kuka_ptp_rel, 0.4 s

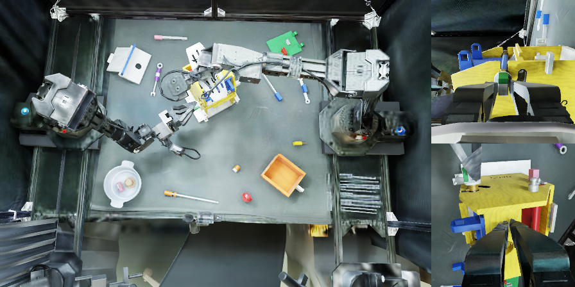R joints -6 18 -22 -6 79 -36, 79 28 228, 13 21 -97, 84 49 22, 0. L joints -22 24 52 -56 -85 104, 32 57 139, 54 -84 3, 3 -2 -100, 12. Camera -267 -11 1064, 19 0 -98, 2 -100 1

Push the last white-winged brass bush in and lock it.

R: PTP_REL {A1 0.14, A2 -0.03, A3 0.08, A4 -0.31, A5 -0.06, A6 0.15}
L: PTP_REL {A1 0.94, A2 0.21, A3 -0.79, A4 0.87, A5 0.55, A6 0.36}
L: GRIP(0.0)
